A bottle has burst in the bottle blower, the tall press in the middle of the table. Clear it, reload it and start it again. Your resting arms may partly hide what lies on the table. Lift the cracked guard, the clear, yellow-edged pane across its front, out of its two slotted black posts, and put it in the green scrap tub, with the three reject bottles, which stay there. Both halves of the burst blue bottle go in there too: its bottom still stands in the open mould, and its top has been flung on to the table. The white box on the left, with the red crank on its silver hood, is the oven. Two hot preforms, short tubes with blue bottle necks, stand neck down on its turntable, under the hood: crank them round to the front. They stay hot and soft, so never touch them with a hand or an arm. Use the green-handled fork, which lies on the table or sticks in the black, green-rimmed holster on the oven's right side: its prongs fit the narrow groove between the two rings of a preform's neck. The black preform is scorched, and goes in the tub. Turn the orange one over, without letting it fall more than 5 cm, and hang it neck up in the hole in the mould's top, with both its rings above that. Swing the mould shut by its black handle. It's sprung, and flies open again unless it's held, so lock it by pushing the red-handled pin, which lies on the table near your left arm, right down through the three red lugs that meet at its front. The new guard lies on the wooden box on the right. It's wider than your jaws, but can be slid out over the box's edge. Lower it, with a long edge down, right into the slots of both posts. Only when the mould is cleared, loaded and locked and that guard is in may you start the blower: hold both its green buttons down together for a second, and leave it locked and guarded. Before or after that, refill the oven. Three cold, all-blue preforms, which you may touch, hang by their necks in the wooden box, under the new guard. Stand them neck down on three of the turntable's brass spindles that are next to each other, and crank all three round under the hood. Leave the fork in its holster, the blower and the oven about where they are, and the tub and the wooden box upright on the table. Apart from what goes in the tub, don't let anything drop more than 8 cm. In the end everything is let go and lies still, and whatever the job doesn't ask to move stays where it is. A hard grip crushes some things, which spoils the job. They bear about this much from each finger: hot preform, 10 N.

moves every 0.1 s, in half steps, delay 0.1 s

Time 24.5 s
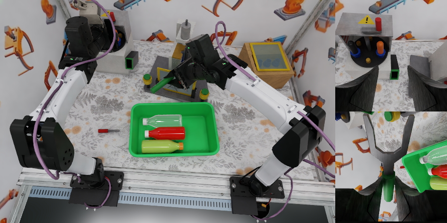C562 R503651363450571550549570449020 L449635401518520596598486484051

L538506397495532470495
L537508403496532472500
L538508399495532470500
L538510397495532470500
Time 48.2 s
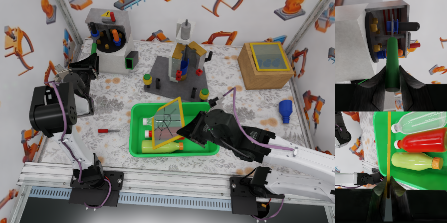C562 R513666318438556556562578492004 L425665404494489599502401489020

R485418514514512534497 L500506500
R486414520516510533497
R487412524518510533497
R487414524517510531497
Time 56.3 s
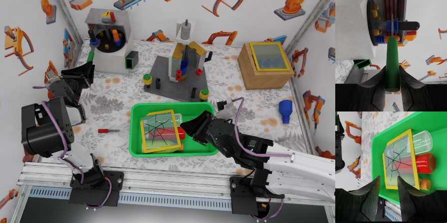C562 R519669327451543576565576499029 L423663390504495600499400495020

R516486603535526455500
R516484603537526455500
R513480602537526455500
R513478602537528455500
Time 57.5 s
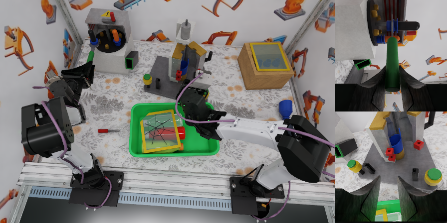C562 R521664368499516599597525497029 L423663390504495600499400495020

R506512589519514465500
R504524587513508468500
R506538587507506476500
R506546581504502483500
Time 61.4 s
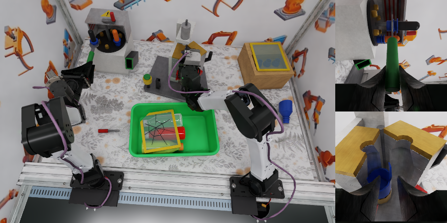C562 R525678407506506600600502494029 L423663390504495600499400495020

R500514516495496495500
R504514516497498497500
R503512512
R502510510
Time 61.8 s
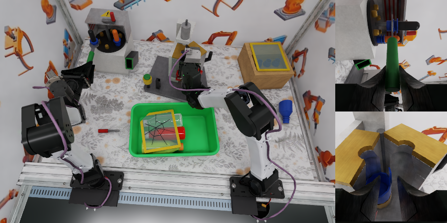C562 R526678410505506600600502495029 L423663390504495600499400495020

R502506510
R503502512
R502506508
R499512502
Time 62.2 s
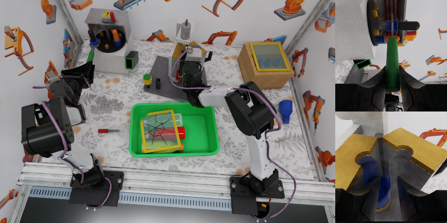C562 R527677412504505600600502496029 L423663390504495600499400495020

R498516499
R498518499
R498516499
R498516499
R500512498
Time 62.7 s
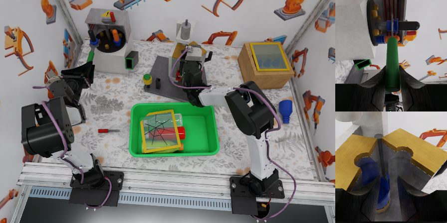C562 R527677412504506600600502496029 L423663390504495600499400495020

R498508499
hold
hold
hold
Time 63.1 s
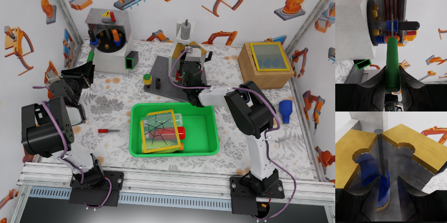C562 R527679412504508600600500496029 L423663390504495600499400495020

hold
R500498498502500501470
R500498498502500501470
R500494498502500501486
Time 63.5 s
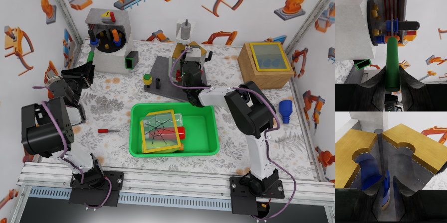C562 R526679412504508600600500496009 L423663390504495600499400495020

R501490498
R506484492505498505500
R510476490506496507500
R522474481506498507497
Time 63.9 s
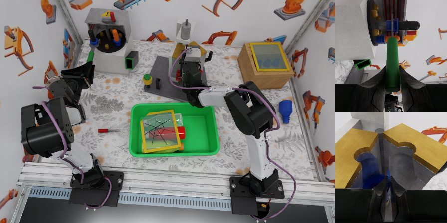C562 R526679412504507600600499496004 L423663390504495600499400495020

R534472472505498505497
R546470461503502505498
R550464449
R548464442500504502498
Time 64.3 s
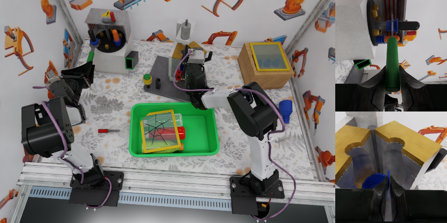C562 R530679409504507600600500496003 L423663390504495600499400495020

R549464437500506500498
R539454427500506500498
R528444418500506500498
R514434411500504500498
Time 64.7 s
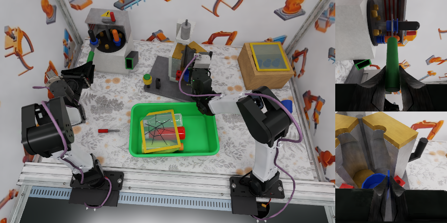C562 R536678400504511599600497496003 L423663390504495600499400495020

R501432405500500500498
R504450427
R507466431494494499498
R507476431489488496498
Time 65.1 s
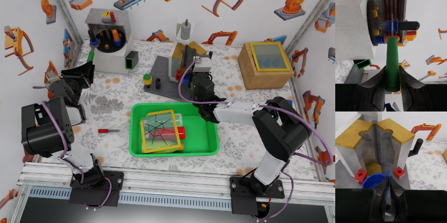C562 R532669389499511599600496501003 L423663390504495600499400495020

R507480424483478496498
R499472424481470498498
R498478429477464497498
R500492430474462494498
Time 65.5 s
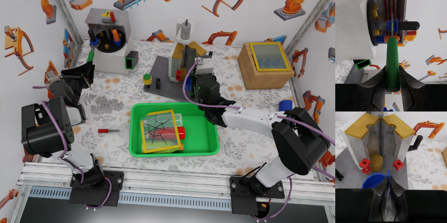C562 R533665381490518598599493511003 L423663390504495600499400495020

R500506430469458491498
R502510430469458489498
R504510429466456487498
R500502428468454487498
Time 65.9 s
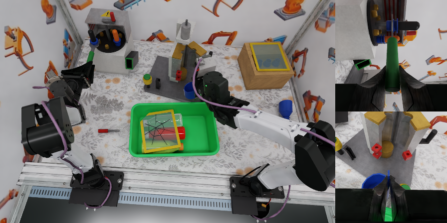C562 R531665373473533590594492532003 L423663390504495600499400495020

R499488433471454490498
R495474435475454491498
R495470435476454493498
R495470435478456493498
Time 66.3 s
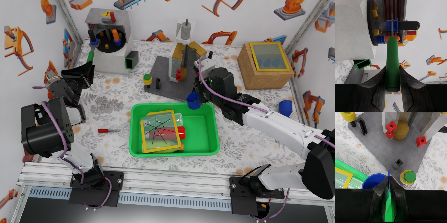C562 R531668365458550576585492552003 L423663390504495600499400495020

R498476447485466495498
R501478451487470495498
R502478454489474496498
R501472461491478498498
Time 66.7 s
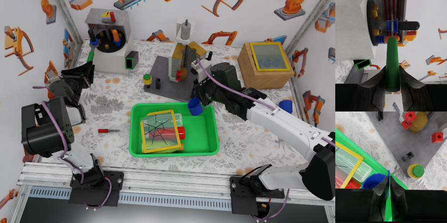C562 R530668358449561561574495567003 L423663390504495600499400495020

R503472467492480500498
R503476469492482500498
R503478470492482500498
R501480471492482500498
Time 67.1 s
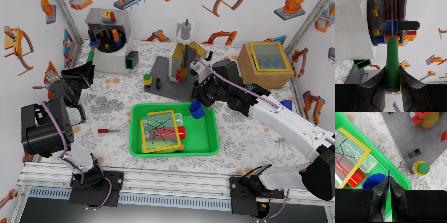C562 R529666354445565552568498574003 L423663390504495600499400495020

R502484475494484499498
R504488481496490499498
R503492487498494500498
R504492491
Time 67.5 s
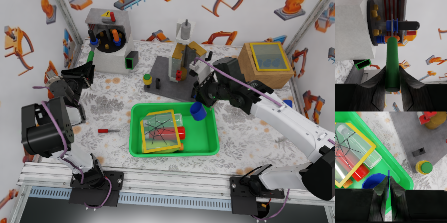C562 R529665352443568547563499578003 L423663390504495600499400495020

R503490493
R501490496
R501490496
R501490498
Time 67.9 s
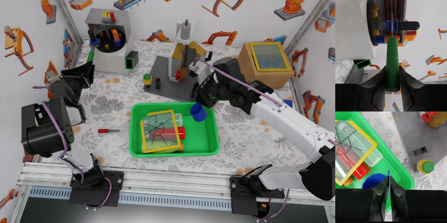C562 R529666351442568545562500579003 L423663390504495600499400495020

R502488500
R502490500
R501490498
R500490498
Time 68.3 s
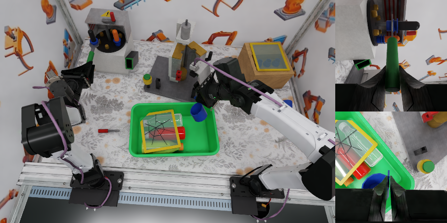C562 R530665351442568545562500579003 L423663390504495600499400495020

R500490498
R500496500
hold
hold
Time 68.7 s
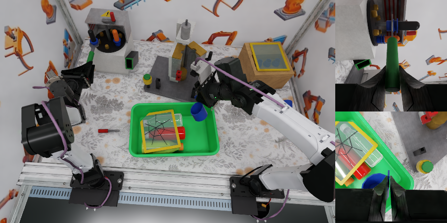C562 R530664351442567546562500579003 L423662390504495600499400495020

hold
R496502507504500501498
R493504514507502504498
R492526518509502504498
R490550521512504506498
R495582513507504503498
R498590511504506501498
R497564515507506503498
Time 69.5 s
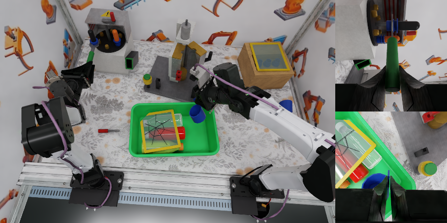C562 R529671351441566547562499579003 L423662390504494600499400495020

R497556515505506503498
R498556511502506501498
R499564504
R502568501495506497498
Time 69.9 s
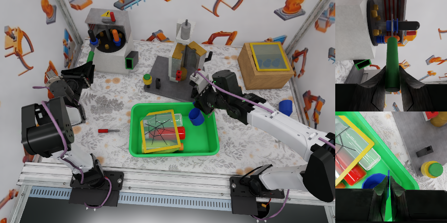C562 R529677351440564548562499579003 L423662390504494600499400495020

R502564501495506497498
R503552503495506497498
R502550501495506497498
R504548501495506497498
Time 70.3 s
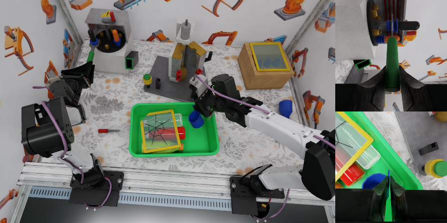C562 R530682351440564548562499579003 L423662390504494600499400495020

R506554499493506496498
R507556496493506496498
R505556495493506496498
R505552497493506496498
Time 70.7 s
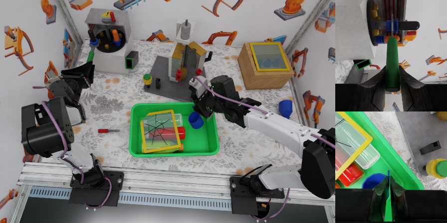C562 R530684351441565548562499579003 L423662390504494600499400495020

R506544499495506495498
R504540499495506497498
R506538499495506497498
R506538499495506497498
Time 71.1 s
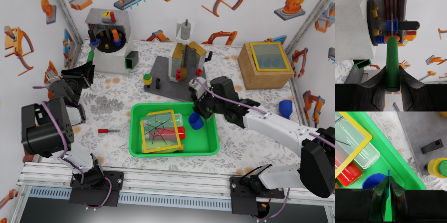C562 R530685351441565547562499579003 L423662390504494600499400495020

R506538499495506497498
R506532499495506497498
R502518500498506499498
R499504502
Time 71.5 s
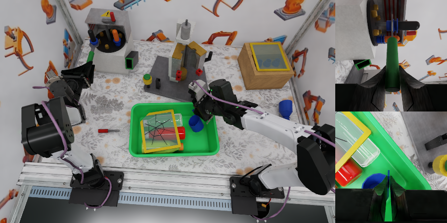C562 R530690350442567546563501578003 L423662390504494600499400495020

hold
hold
hold
R501504498
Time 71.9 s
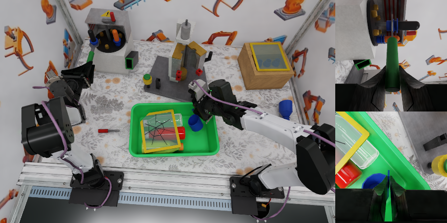C562 R530689351442566548564500577003 L423662390504494600499400495020

R501504498
hold
hold
R501502498500498498514
R501502498500498498505
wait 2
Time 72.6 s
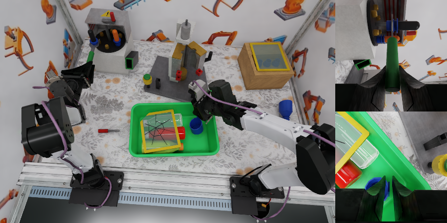C562 R530690351443566548564500577008 L423662390504494600499400495020

hold
hold
hold
R503504495497498497515
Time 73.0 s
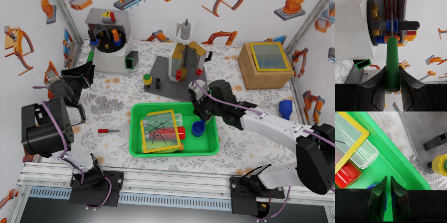C562 R530690351443566548564500577005 L423662390504494600499400495020

R506506490495498497515
R512496481490498494519
R518486473488498493510
R524448470488498493507
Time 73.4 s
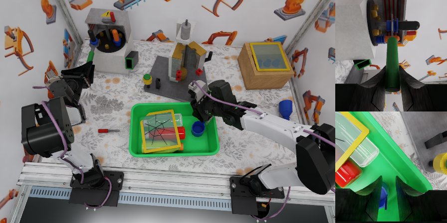C562 R531691349444569546564501577026 L423662390504494600499400495020

R522404472493498497500
R524364486503502503500
R529356491508504506500
R556394495503512505508
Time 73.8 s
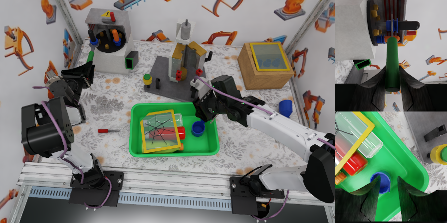C562 R533680347445571544564502577029 L423662390504494600499400495020

R579430496499518502508
R572458492497516503505
R572466492499516502509
R573468495501518506509
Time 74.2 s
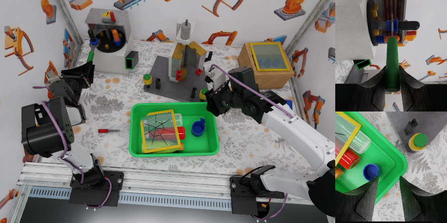C562 R545671348451571551573501569038 L423662390504494600499400494020

R582472500501522506506
R587480496501522504510
R586492490497520505509
R586496488497520503506
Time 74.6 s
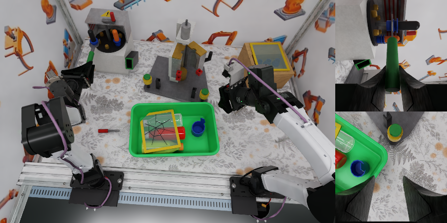C562 R558668351458569559582501557052 L423662390504494600499400494020

R584498489497520503509
R580496492497520503509
R581498494497520505506
R551496490497512505500
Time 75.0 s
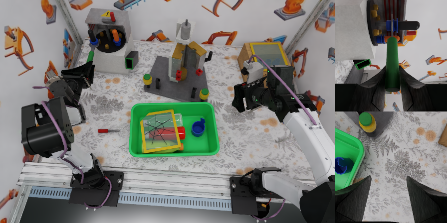C562 R574668353469570564590501543062 L423662390504494600499400494020

R550494495501510504508
R555492500503512503508
R573490506507518503505
R557490505505514503500
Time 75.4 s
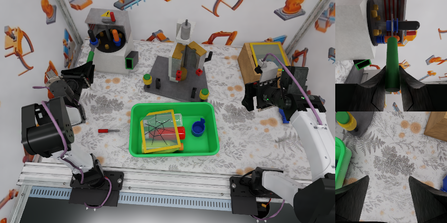C562 R585668354476570568595501532070 L423662390504494600499400494020

R553496508507512503500
R559500515506514501500
R578504519508518500500
R559502517508512500500
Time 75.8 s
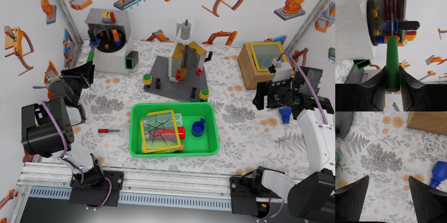C562 R597669355485570570598500521070 L423662390504494600499400494020

R557506518508512500505
R561510517508514498505
R576518519508518498500
R565514516508516498500
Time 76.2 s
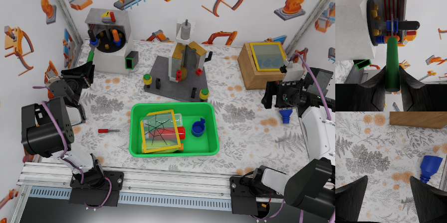C562 R608672356493570571599499510075 L423662390504494600499400494020

R565516516507516496500
R569516515507518496500
R583524514507522496500
R568518511505518497500
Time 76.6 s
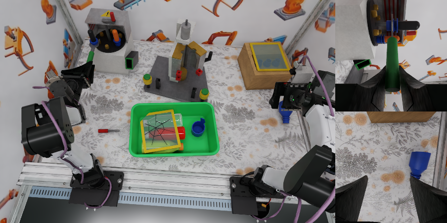C562 R618677357501570571600499500075 L423662390504494600499400494020

R563520508505518497500
R560516509505516497500
R563520506503518497500
R558520503502518500500
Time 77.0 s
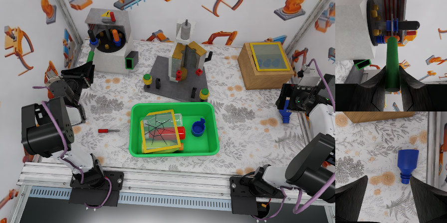C562 R627681358507570571600499491075 L423662390504494600499400494020

R548514503502514500500
R536504504504512499500
R531500503504510499500
R530498505504510499500
